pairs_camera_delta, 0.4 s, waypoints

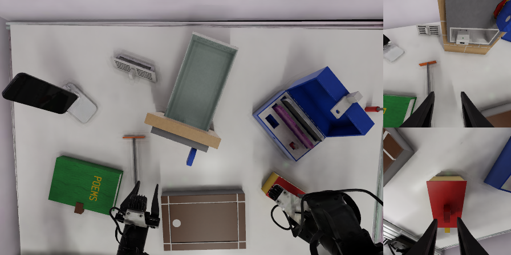R 280 202 528, 3 -7 100, 55 -83 -8, 36. L -118 159 530, 14 -84 52, 98 19 4, 46. Camera 599, -2 8 -100

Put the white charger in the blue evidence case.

R: position x=-1 y=+1 z=-17 rotation rx=+1.7 ry=-0.9 rz=-0.1 grip=+1 | L: position x=+46 y=-74 z=-33 rotation rx=+7.8 ry=+3.4 rz=+9.4 grip=+1
